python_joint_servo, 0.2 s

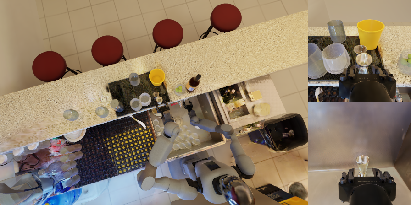R joints -19 79 -76 45 95 21 38, 683 -123 76, 86 -8 -50, -9 -100 1, 54. L joints -63 -39 83 -96 -149 34 -57, 658 227 702, 77 0 -64, 0 -100 -1, 49. Camera 449 338 1949, 17 -5 -98, -29 -96 0
right.servo_j([-0.327, 1.381, -1.323, 0.783, 1.651, 0.369, 0.664])
right.gripper.move(0.054)
left.servo_j([-1.104, -0.686, 1.446, -1.684, -2.601, 0.592, -0.997])
left.gripper.move(0.049)

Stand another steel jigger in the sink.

right.servo_j([-0.316, 1.334, -1.303, 0.887, 1.636, 0.351, 0.710])
right.gripper.move(0.055)
left.servo_j([-1.081, -0.698, 1.451, -1.663, -2.579, 0.586, -0.975])
left.gripper.move(0.050)
